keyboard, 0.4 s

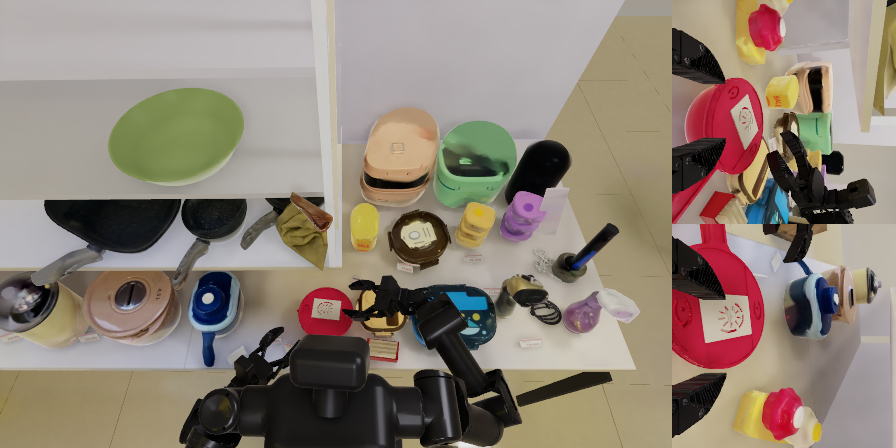R 16 1181 488, -87 43 24, 26 -1 97, 77. L -164 1185 369, 60 21 78, 79 -1 -61, 59. Camera 1321, -2 83 55, 100 2 0

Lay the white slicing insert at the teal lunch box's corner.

R> a19 f4 s7 q4 l1 x5 L> d9 f4 s6 e1 x1
